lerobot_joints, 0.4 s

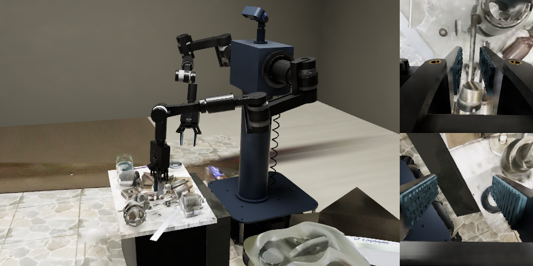R joints -17 52 -107 69 62 13, 352 -71 139, 21 32 -92, 85 -53 1, 59. L joints 10 82 -29 96 -77 143, 597 268 93, 8 2 -100, 27 -96 0, 20. Camera 951 1737 894, -32 -88 -34, -94 34 0
{"right_j1.pos": -16.9, "right_j2.pos": 51.8, "right_j3.pos": -107.4, "right_j4.pos": 68.9, "right_j5.pos": 62.3, "right_j6.pos": 13.3, "right_grip.pos": 70, "left_j1.pos": 9.7, "left_j2.pos": 81.5, "left_j3.pos": -29.3, "left_j4.pos": 96.0, "left_j5.pos": -77.4, "left_j6.pos": 143.0, "left_grip.pos": 24}

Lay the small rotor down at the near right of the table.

{"right_j1.pos": -16.9, "right_j2.pos": 51.8, "right_j3.pos": -107.4, "right_j4.pos": 68.9, "right_j5.pos": 62.3, "right_j6.pos": 13.3, "right_grip.pos": 72, "left_j1.pos": 10.3, "left_j2.pos": 83.8, "left_j3.pos": -34.7, "left_j4.pos": 96.9, "left_j5.pos": -78.3, "left_j6.pos": 125.9, "left_grip.pos": 0}
